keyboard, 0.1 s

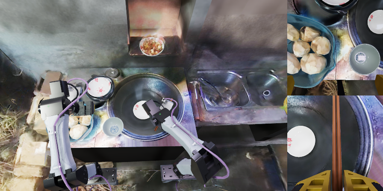R 118 842 380, 28 82 50, 87 0 -49, 11. L -303 692 347, 0 90 43, 100 -2 4, 93. Camera 1157, 0 85 52, 100 -1 0

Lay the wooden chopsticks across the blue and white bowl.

R> a29 f1 s7 q5 x11
